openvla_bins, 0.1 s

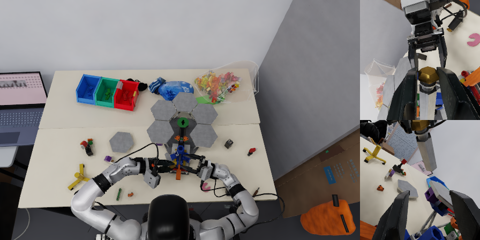R 19 171 949, -96 -28 -1, 27 -94 -18, 43. L -34 179 886, 92 7 38, -25 86 45, 20. Camera 1102, 1 -47 -88

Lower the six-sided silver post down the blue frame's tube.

137 130 134 120 127 140 133 128 128 128 128 128 128 0
